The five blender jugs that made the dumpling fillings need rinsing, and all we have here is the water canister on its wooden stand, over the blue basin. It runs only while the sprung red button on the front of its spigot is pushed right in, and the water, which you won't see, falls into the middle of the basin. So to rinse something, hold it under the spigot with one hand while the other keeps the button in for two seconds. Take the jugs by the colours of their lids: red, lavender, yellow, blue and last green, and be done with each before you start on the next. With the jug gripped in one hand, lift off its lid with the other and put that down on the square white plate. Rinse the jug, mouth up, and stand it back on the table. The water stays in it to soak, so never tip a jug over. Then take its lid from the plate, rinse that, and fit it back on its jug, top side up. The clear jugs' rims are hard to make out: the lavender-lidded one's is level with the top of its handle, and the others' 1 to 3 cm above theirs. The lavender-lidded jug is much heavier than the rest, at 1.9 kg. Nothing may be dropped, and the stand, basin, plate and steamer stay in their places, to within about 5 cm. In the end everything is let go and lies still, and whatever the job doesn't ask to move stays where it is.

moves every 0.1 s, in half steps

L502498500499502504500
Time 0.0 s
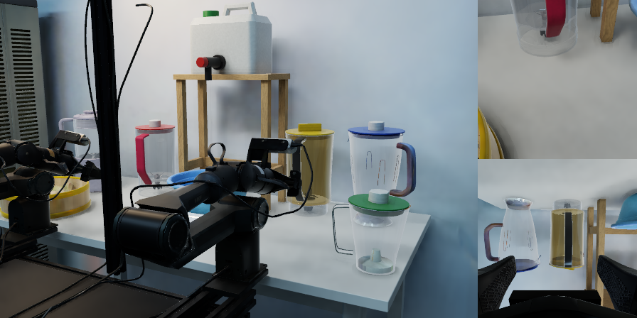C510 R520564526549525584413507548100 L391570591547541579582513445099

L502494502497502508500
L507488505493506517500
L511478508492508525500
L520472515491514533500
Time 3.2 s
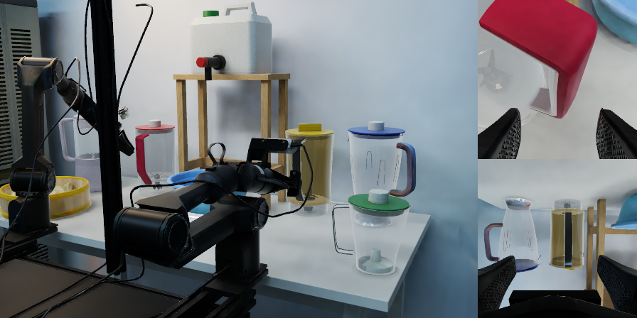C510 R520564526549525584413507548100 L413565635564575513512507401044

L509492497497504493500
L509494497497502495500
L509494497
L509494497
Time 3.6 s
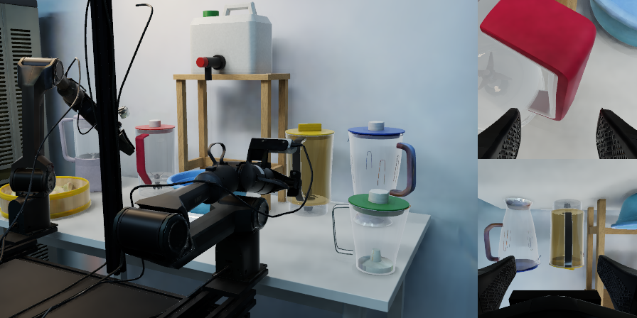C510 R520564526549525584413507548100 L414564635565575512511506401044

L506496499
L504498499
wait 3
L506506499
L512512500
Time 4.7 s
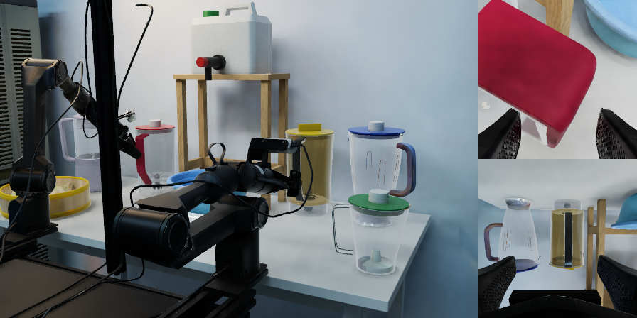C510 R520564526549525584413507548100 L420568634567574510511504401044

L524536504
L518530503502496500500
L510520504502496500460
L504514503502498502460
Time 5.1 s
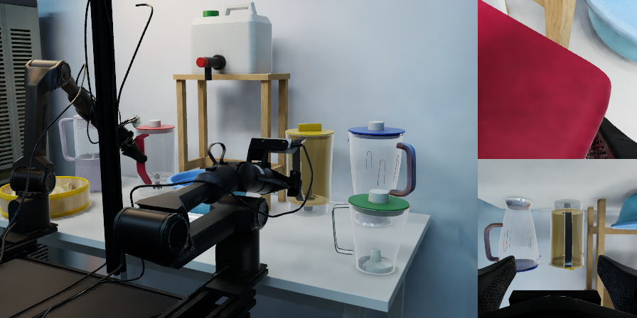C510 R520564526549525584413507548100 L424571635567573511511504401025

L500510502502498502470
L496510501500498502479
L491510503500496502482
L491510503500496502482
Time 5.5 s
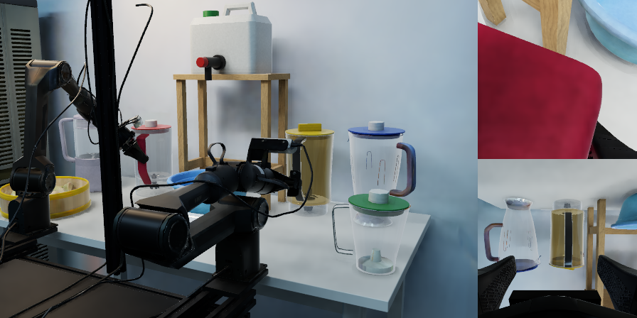C510 R520564526549525584413507548100 L425571634568573510510505401018

L491508503500496502482
L491508503
L494508501
L494508501
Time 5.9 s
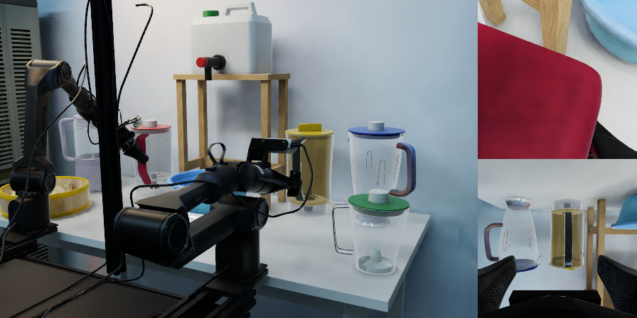C510 R520564526549525584413507548100 L425571634568573510510505401018

L494506501
L494506501
L496506501
L496496501500498502490
L496484501502498502490
L498468502504498501490
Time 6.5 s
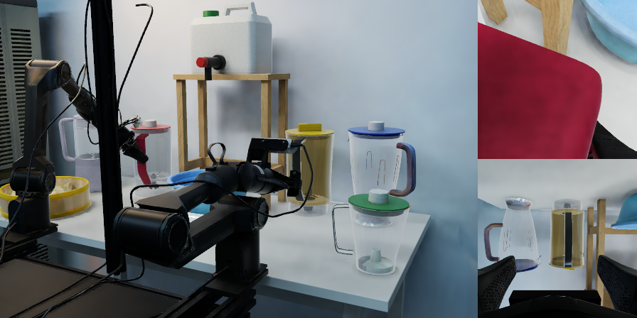C510 R520564526549525584413507548100 L424571634567573511511505401018

L498450502508500501490
L500444502510502500490
L503442505512502498490
L509446506515506496490
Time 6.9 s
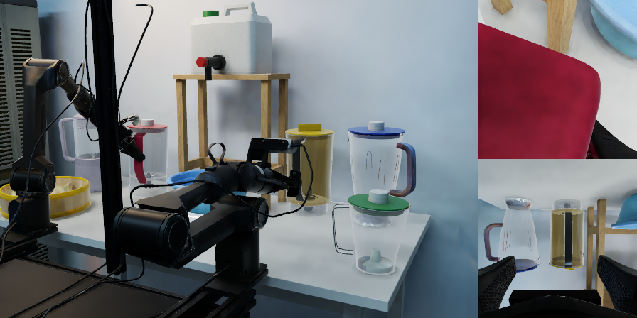C510 R520564526549525584413507548100 L422570634565575512515503401018

L513448506515508496490
L515450506515508494490
L515450506515508494490
L515452504515508494490
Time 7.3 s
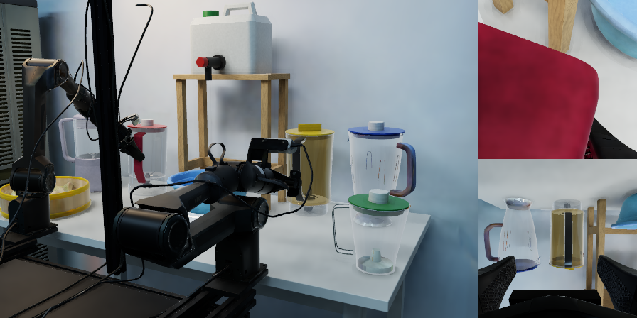C510 R520564526549525584413507548100 L422570634565575513515503401018

L515452506515508494490
L515456504515510496490
L515462504513508496490
L512472504511506496490
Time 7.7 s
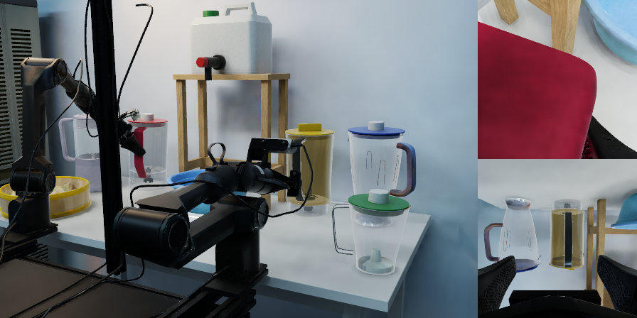C510 R520564526549525584413507548100 L422565635565574515514507401018

L508486501507504497490
L506494499
L506498499
hold
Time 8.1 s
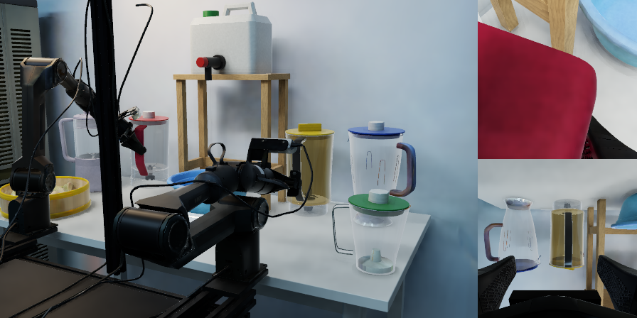C510 R520564526549525584413507548100 L423564635566574515512509401018

hold
hold
hold
hold
R495494503498498502500 L501492492498500500490
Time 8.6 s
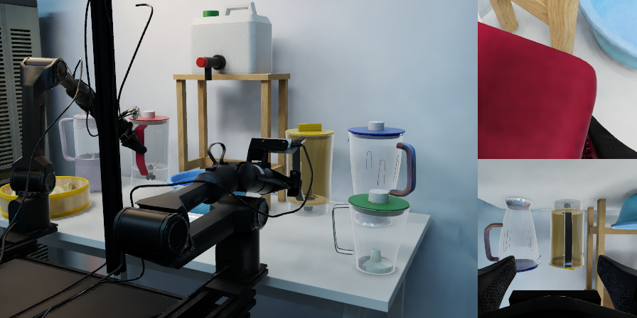C510 R520564526549525584413507548100 L424564635567573515512509401018

R491486507497494506500 L503484482496500497490
R479470515492488511494 L507466459495500495490
R470458524488482514494 L510454439493502495490
R458444536485476520493 L514444413492504497490
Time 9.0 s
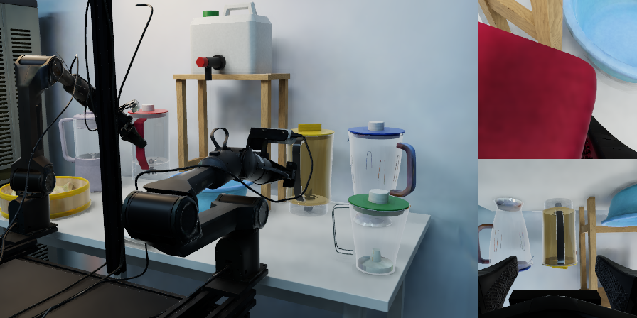C510 R516558528541531586409502542094 L425557630569571515512509401018

R451436543480470523500 L514438397492506499490
R441430551480466523495 L512438384494508501490
R439430555480464523500 L511442380493508503490
R444440550481466517495 L509458390493506505490
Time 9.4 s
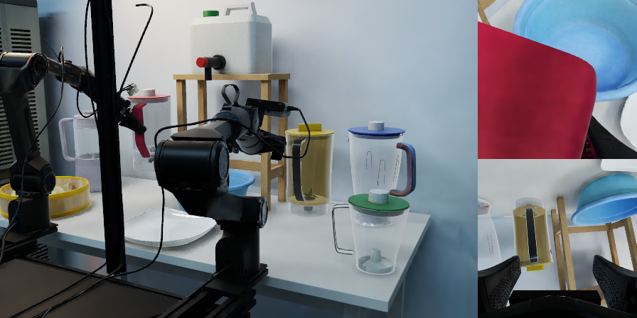C510 R506546536520543588403493525088 L428544611570570510507508401018

R448450545484466514500 L507472404493504505490
R451456541486468510500 L505482416495504503490
R465472529491476507500 L500494449
R465472529493478505500 L502502448497502504490
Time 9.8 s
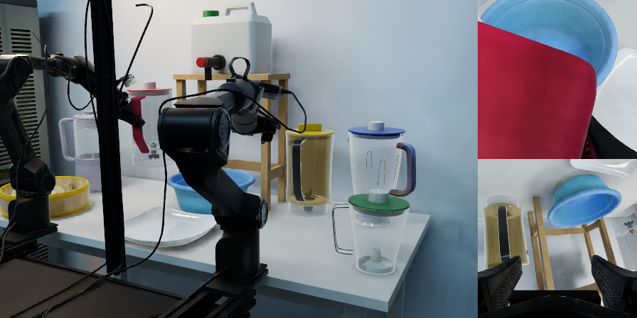C510 R499538542504549587401488511085 L430538596571570506502507400018

R461470532491474503500 L505508440497504504490
R453460539491470503500 L508510426497506504490
R465470529494476501500 L504508452
R461472530494476501493 L501508454500500502490
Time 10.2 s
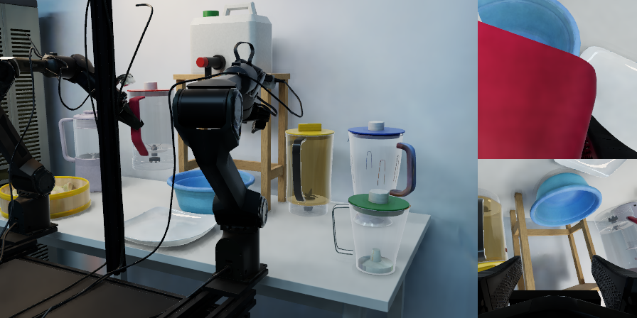C510 R492532546491552585401486498084 L431538584570571500495505400018

R454468533494472499493 L502508448500498502490
R447460540494468499500 L502510436499500504490
R443456544496466499500 L499512443
R438456547496466497500 L497512457
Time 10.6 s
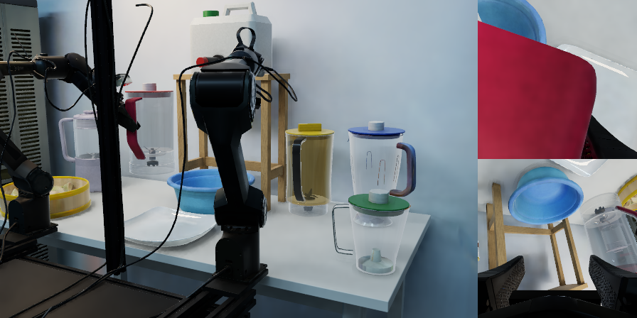C510 R484525552478554581403486483079 L431538570570572496491504401018

R436458547498466498500 L497514469504492501490
R434458544499468496495 L500512486504492501490
R434460544501468494495 L502512498504492501490
R434458544501468494500 L503510505504492501490
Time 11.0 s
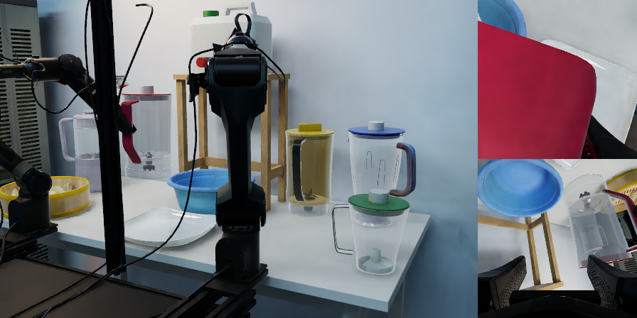C510 R473518560464555576407486466075 L430539563569572495490503401018

R457476532501478494500 L504508513504490499490
R455476531503478492500 L505506519506490499490
R446470534505476493500 L506506523506490499490
R435464542505472493500 L506504525506492499490
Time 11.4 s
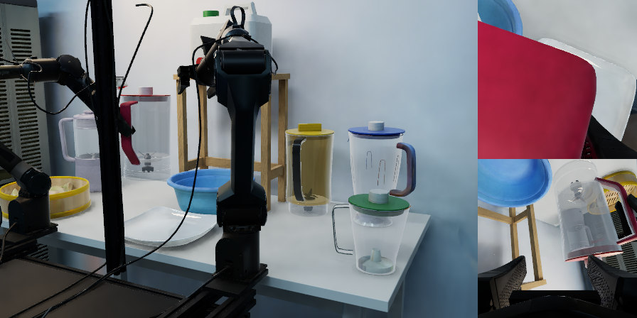C510 R465513566456554572412489454075 L430540562569573495490503401018

R455476529503480492500 L506504525506492499490
R453480529505482493500 L506504525506492499490
R446478534507480491500 L507504521506494499490
R435472542510476489500 L505504517504496499490
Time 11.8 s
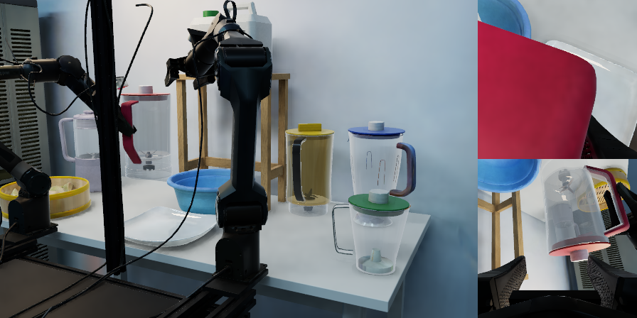C510 R456508571450553569417493445075 L430540564570572499492506400018

R455482531507482491500 L502504511
R453486531507482491500 L501504504
R446486532509482491500
R440484537509480491500
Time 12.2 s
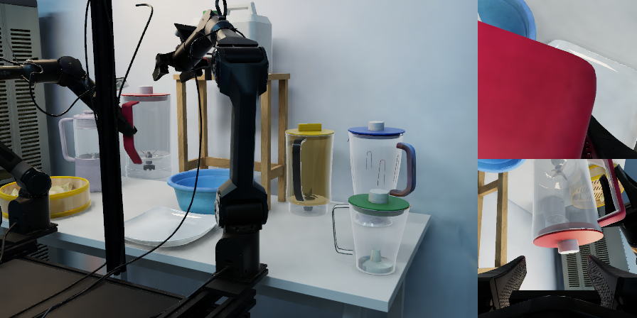C510 R447505577444551566423498437075 L430540565569572500493506400018

R453490529507484491500
R462496524507488493500
R466500521507488493500
R469500519507490495500
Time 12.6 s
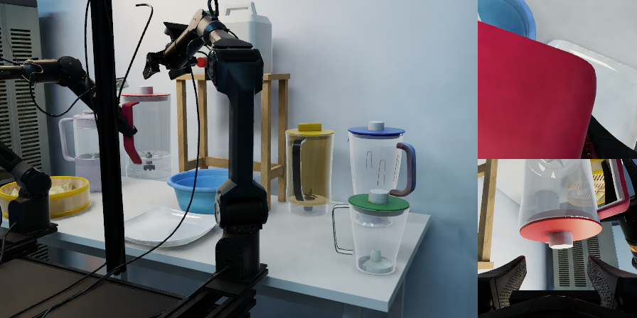C510 R441504581441550564427501431075 L430540565569572500493506400018

R473500518505492495500
R477498515505494497500
R482498513505494497500
R484502512505494497500
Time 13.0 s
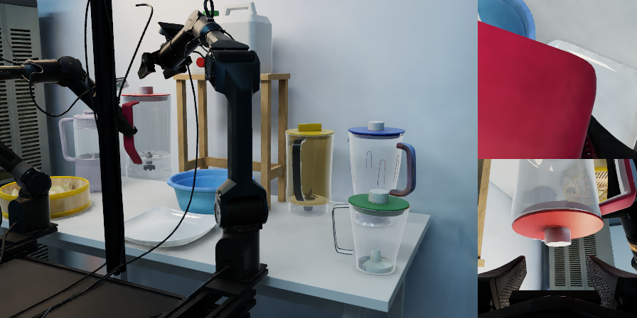C510 R437503583439549563429503429075 L431540565570572499493506400018

R484502512505494497500
R482502511503494496500
R485500508503496496500
R489500504
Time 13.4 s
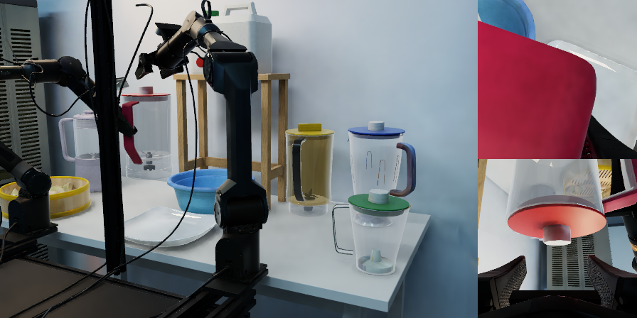C510 R435503584439549562431504428075 L431540565570572499493506400018

R496502501
R498504502
R498504502
R498504502
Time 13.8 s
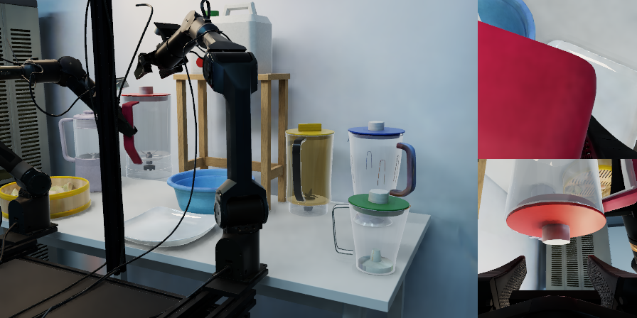C510 R435503584439549562431505428075 L431540565570572499493506400018

hold
hold
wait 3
R498506502
R495512503502500502500
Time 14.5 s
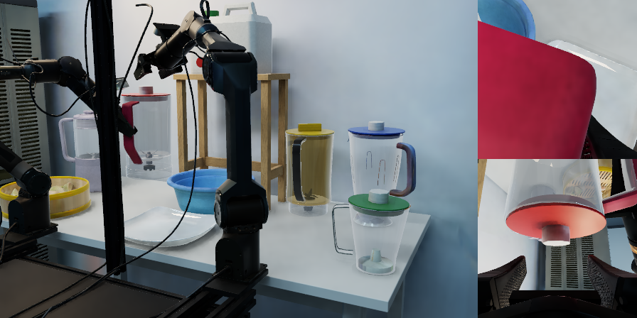C510 R435504585439550562431506427075 L431540565570572499493506400018

R491526509
R486534514
R481532515506498503500
R481532517505498505500
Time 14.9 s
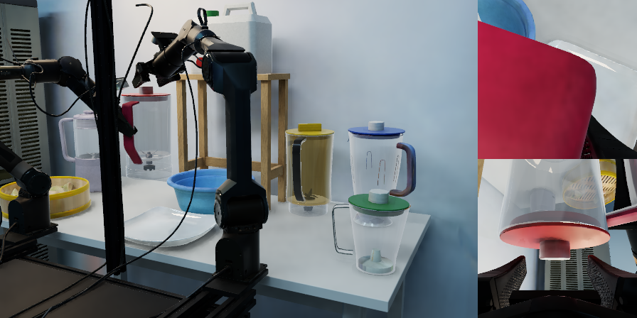C510 R433510586438550561432506427075 L431540565570572499493506400018

R483526518505500505500
R485520516
R492508511504502503490
R497502508502500502490
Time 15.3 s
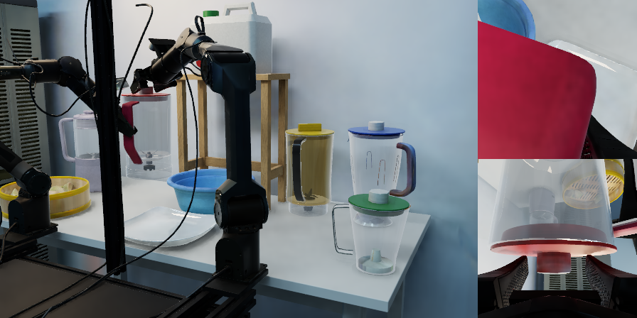C510 R431513588438548562432506427068 L431540565570572499493506400018

R499500504502500502494
R499500504
R499498504
R499498504
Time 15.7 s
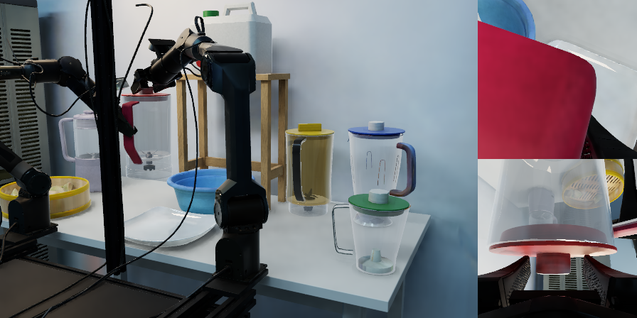C510 R430513588438548561432506427064 L431540565570572499493506400018

R499498504502502500490
R500500502502502500490
R502502502500502500494
hold
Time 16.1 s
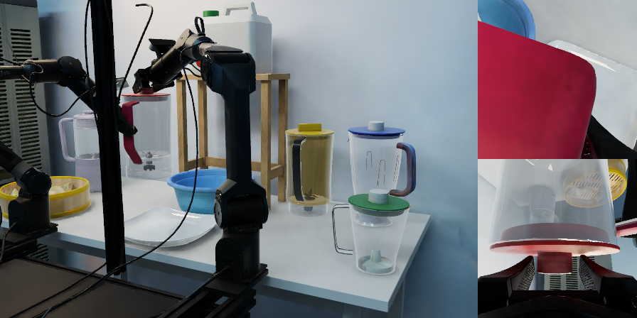C510 R430513588438547562432506427055 L431540565570572499493506400018

hold
hold
R500500500500500500460
R500500500500500500460
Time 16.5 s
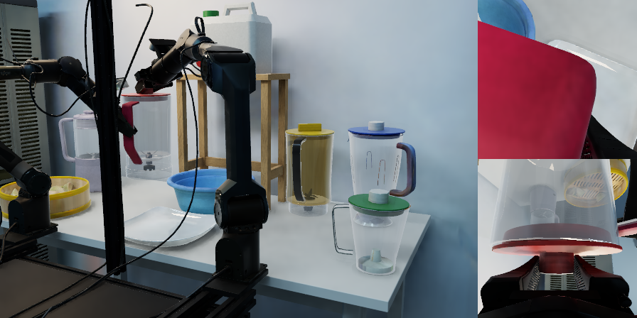C510 R431513589438547563431506428040 L431540565569572499493506400018

R500500498500500500460
R497500495498498500461
R498500498498498500461
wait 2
R499488496
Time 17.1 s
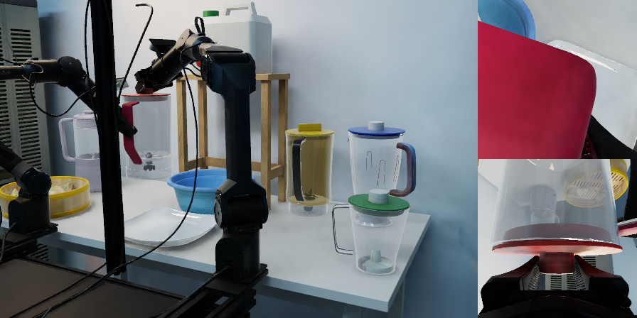C510 R431513589438548563431506427040 L431540565569572499493506400018

R499476496
R499462496
R499448496502498502490
R505444495501506504490
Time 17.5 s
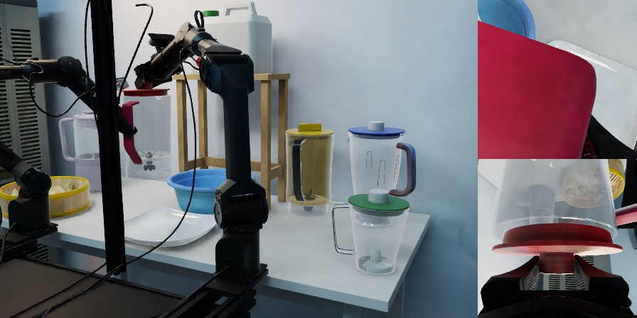C510 R430509588438549561433506426040 L431540565570572499493506400018

R513450496502512502490
R520462499502520502490
R526468500502522500490
R533470497504526501490
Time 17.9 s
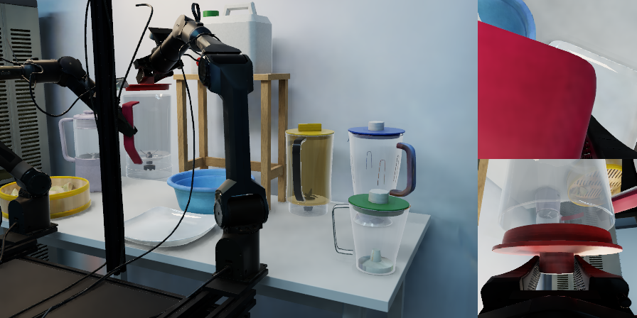C510 R432506589444551565426505433040 L431540565570572499493506400018

R538462492506530503490
R545458487508536503490
R551460486508542503490
R556466478507546505490
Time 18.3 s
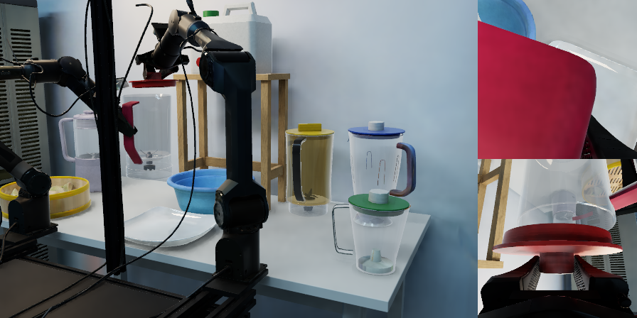C510 R438504586458553574415505448040 L431540565570572499493506400018

R563470473509548506490
R569474460511548506490
R574476453513548506490
R556476464511536506490
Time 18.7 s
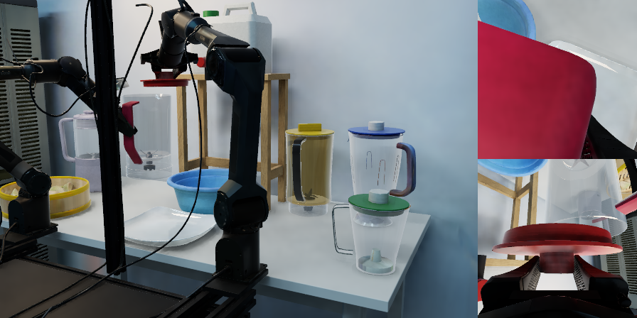C510 R448503580479551583404505472040 L431540565570572499493506400018

R555482458509528506490
R559494449508522503490
R565502437508522501490
R550496453508516501490
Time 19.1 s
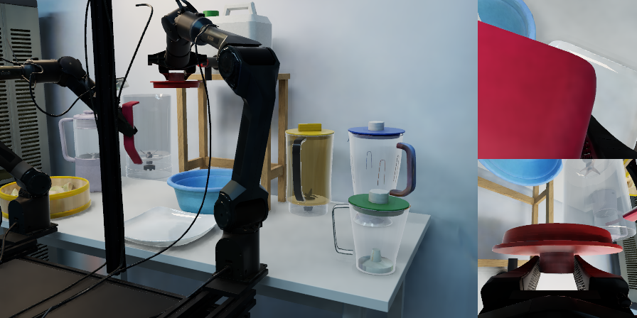C510 R456504572489550586401505485040 L431540565570572499493506400018

R541512460506508501490
R535532459504500499490
R532548452502496498490
R519526467506496501490
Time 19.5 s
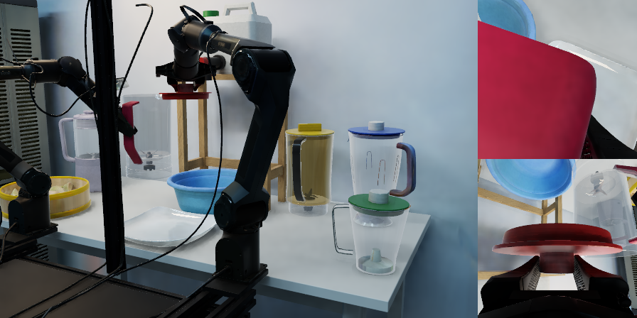C510 R463512565492552585401506487040 L431540565570572499493506400018

R506530477508490501490
R497542483508484503490
R491560482508480501490
R492542489508484501490
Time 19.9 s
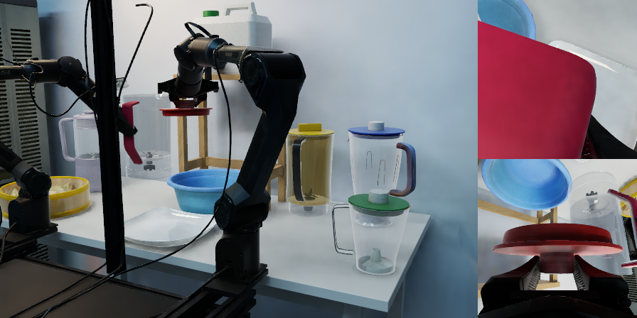C510 R462522561486553584402506480040 L431540565570572499493506400018

R489542490508482503490
R485548492508480503490
R481560491508476503490
R483544493508482503490
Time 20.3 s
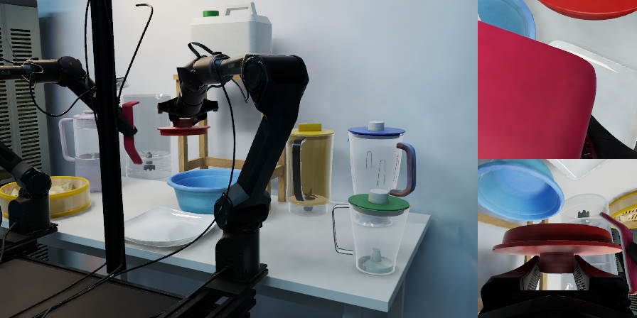C510 R460534558478553582405506471040 L431540565570572499493506400018

R483542495508482503490
R481546495510480504490
R479558495510476504490
R482542497510482504490
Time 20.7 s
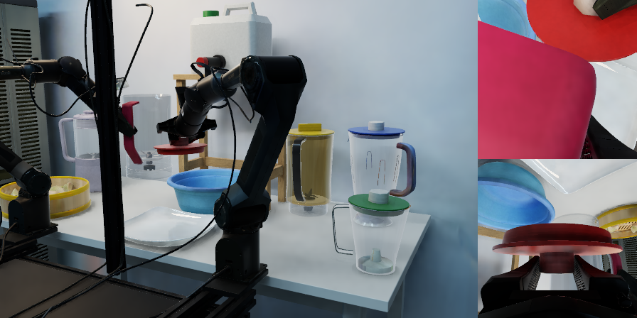C510 R458545556470553579408506461040 L431540565570572499493506400018

R480544499510482504490
R478552501508482503490
R476570500506478501490
R481552503506484501490
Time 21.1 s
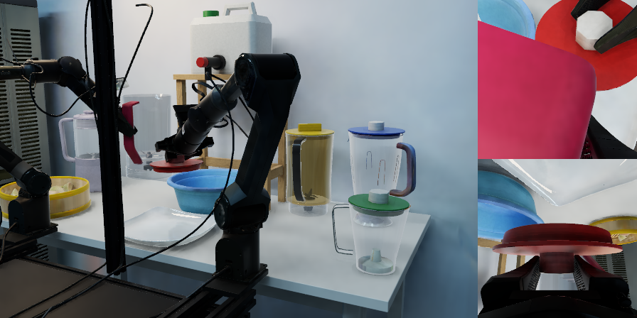C510 R455556555462553576412506453040 L431540565570572499493506400018

R479550503506484503490
R477554504508482503490
R475568504508480503490
R481548503508484501490
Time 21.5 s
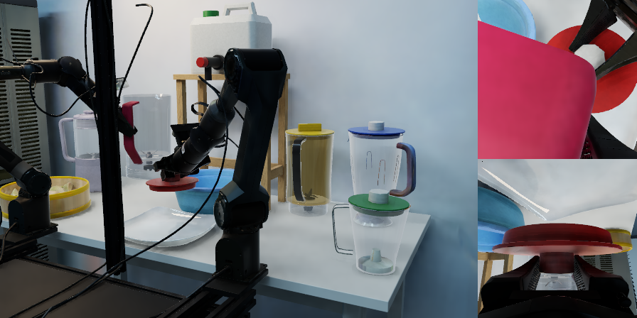C510 R451568554455553572417506445040 L431540565570572499493506400018

R483548505508488503490
R483554507507490505490
R483562507507490505490
R485560506510494504490
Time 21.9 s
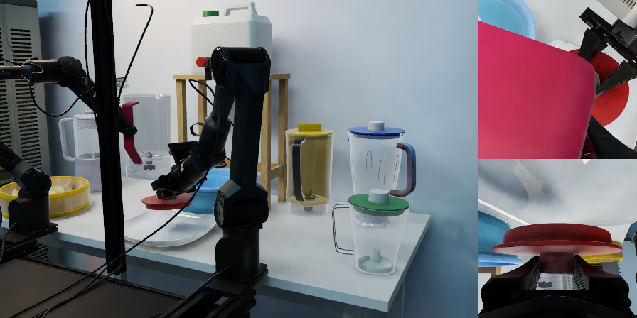C510 R448579554451553569421505439040 L431540565570572499493506400018

R489554508510496504490
R493532509510498504490
R493526507510498504490
R495524505510500504490
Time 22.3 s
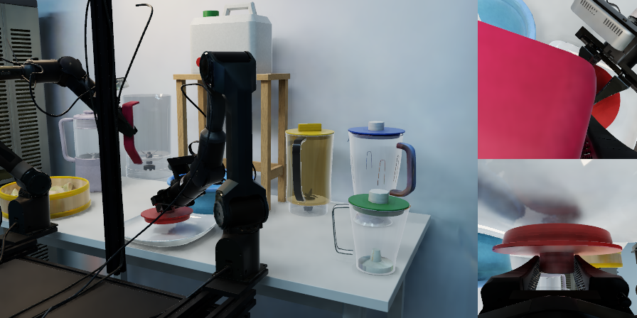C510 R447588554450552569421506438040 L431540565570572499493506400018

R497518504508500503490
R499514504508500503490
R499512504506500503490
R499512504506500503490
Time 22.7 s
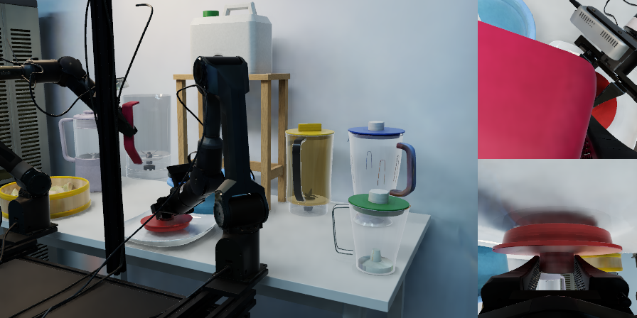C510 R447592554449552569422505438040 L431540565570572499493506400018

R501510504506500503490
R502504502506500503490
R502504502508500501490
R502506502506500501490
